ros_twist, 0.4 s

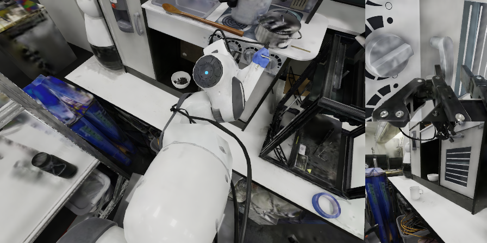R 577 -95 390, 76 -23 -61, -58 18 -79, 30. Camera 30 -37 857, 50 14 -86, 26 -97 0

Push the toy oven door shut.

twist: {linear: {x: -0.053, y: 0.002, z: -0.005}, angular: {x: -0.03, y: 0.12, z: 0.28}}
gripper: {position: 0.030}
